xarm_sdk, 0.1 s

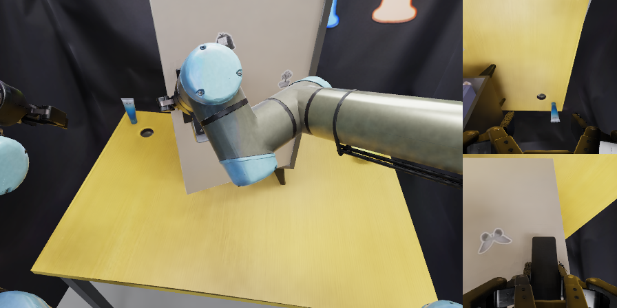R 429 106 500, 69 27 -67, -36 93 0, 32. L 398 422 464, 57 -5 -82, 9 100 0, 70. Camera -116 -4 908, 69 1 -73, 2 -100 0
right.set_servo_cartesian([428.6, 105.7, 499.6, 180.0, 48.1, -158.9])
right.set_gripper_position(309)
left.set_servo_cartesian([398.1, 421.5, 463.9, -179.8, 35.1, 175.0])
left.set_gripper_position(680)

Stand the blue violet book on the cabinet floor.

right.set_servo_cartesian([444.1, 112.3, 498.6, 180.0, 47.9, -162.0])
right.set_gripper_position(5)
left.set_servo_cartesian([398.1, 421.5, 463.9, -179.7, 35.2, 175.0])
left.set_gripper_position(683)
